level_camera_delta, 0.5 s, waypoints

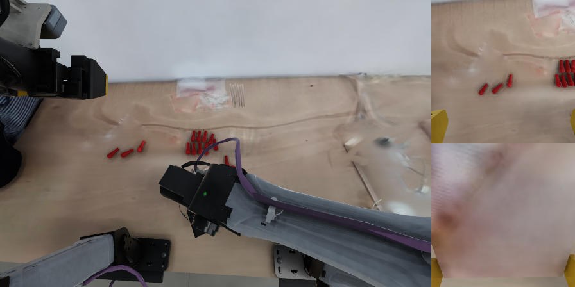R 1 499 46, 1 100 1, 93 -2 37, 87. L -261 255 237, 2 89 46, 100 0 -5, 93. Camera 555, -2 90 43, 100 2 0

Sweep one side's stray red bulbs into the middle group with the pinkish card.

R461522492500504501485 L500500500
